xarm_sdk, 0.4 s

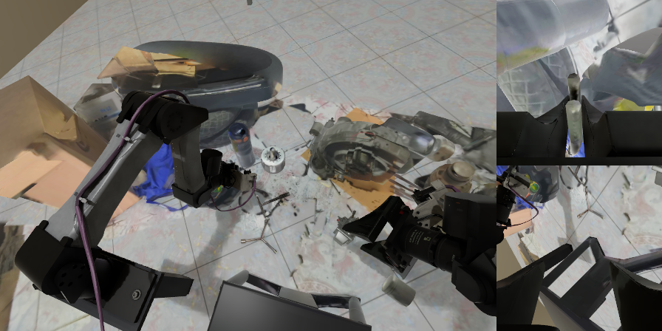R 229 -146 287, 35 62 -70, -23 -67 -70, 76. L 402 287 138, 73 -5 -68, -68 -4 -73, 13. Camera 83 -15 821, 43 27 -86, 29 -94 -15
right.set_servo_cartesian([229.0, -145.6, 287.1, -135.0, -5.3, -24.5])
right.set_gripper_position(746)
left.set_servo_cartesian([402.2, 286.6, 138.1, -132.9, -3.3, -90.5])
left.set_gripper_position(125)

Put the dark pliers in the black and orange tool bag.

right.set_servo_cartesian([227.4, -146.1, 285.2, -135.4, -4.9, -24.5])
right.set_gripper_position(743)
left.set_servo_cartesian([397.5, 286.0, 130.8, -133.5, -3.6, -90.7])
left.set_gripper_position(263)
